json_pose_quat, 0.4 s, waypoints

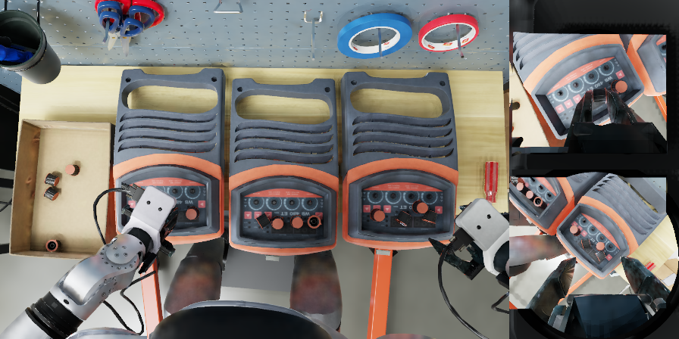R 142 -298 158, 36 39 -85, 73 -69 -1, 69. L 152 166 102, 47 -23 -85, -47 -88 -2, 19. Camera 153 0 855, 10 2 -99, 3 -100 -2
{"right": {"position": [0.142, -0.298, 0.158], "rotation": [0.112, -0.884, -0.379, -0.250], "gripper": 0.069}, "left": {"position": [0.152, 0.166, 0.102], "rotation": [0.058, 0.934, -0.235, 0.264], "gripper": 0.019}}

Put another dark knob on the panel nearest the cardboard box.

{"right": {"rotation": [0.114, -0.882, -0.381, -0.251], "gripper": 0.070}, "left": {"position": [0.148, 0.161, 0.091], "rotation": [0.069, 0.933, -0.233, 0.265], "gripper": 0.015}}
